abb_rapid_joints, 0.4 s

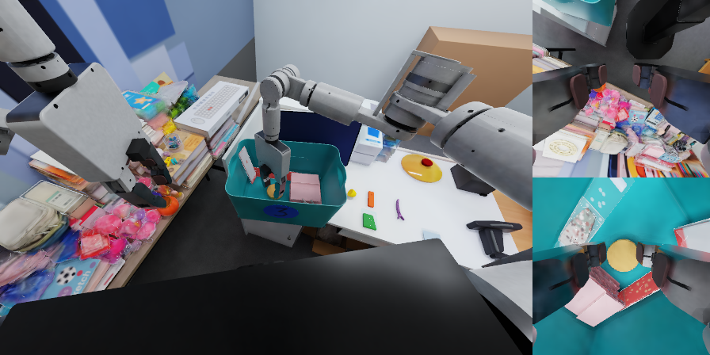R joints -8 95 13 -46 79 98 -71, 473 -96 53, -10 -2 -99, 87 47 -10, 68. L joints -22 79 -33 -97 -120 121 -10, 331 233 345, 0 1 -100, -100 4 0, 60. Torso joints 265. Base. Head -9 54. Camera 62 -10 741, 57 -8 -81, -14 -99 0
T_ROB_R: MoveAbsJ [-8.3,95.1,12.5,-45.8,78.7,98.4,-70.5], vmax, fine, tool0;
T_ROB_R: g_MoveTo 68.1;
T_ROB_L: MoveAbsJ [-21.7,78.7,-32.5,-96.8,-120.2,121.2,-9.8], vmax, fine, tool0;
T_ROB_L: g_MoveTo 60.4;
Set_torso [264.5];
Set_base [0.0,0.0,0.0];
Set_head [-8.6,54.4];

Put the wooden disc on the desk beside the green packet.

T_ROB_R: MoveAbsJ [-7.9,92.1,11.5,-53.4,78.1,95.9,-65.0], vmax, fine, tool0;
T_ROB_R: g_MoveTo 97.7;
T_ROB_L: g_MoveTo 59.7;
Set_head [-8.5,54.3];
